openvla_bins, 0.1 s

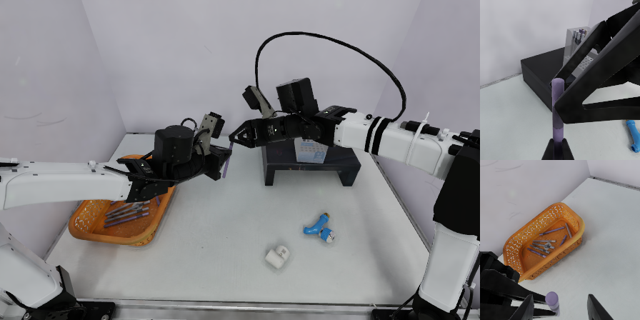R -7 -61 644, -85 11 52, 50 -16 85, 43. L -34 -20 650, 64 -27 72, 76 38 -53, 7. Camera 668, 1 -75 -66

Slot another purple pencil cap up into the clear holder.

128 128 127 128 127 128 86 128 128 128 128 128 128 0
